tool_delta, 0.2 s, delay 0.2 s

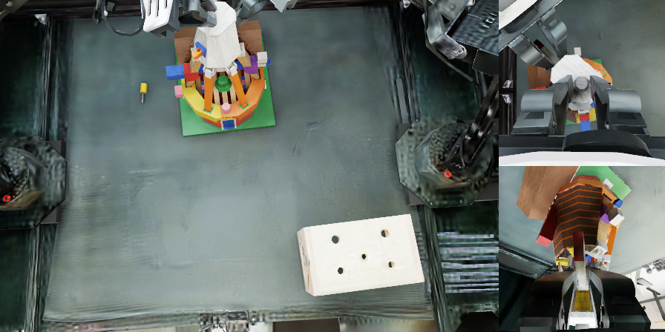R -22 626 409, -38 87 -32, 68 3 -74, 8. L -60 561 373, 52 85 1, 1 0 -100, 18. Camera 901, 0 97 23, 100 0 0

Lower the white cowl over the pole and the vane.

R500500500500500500492 L499497500500500500482
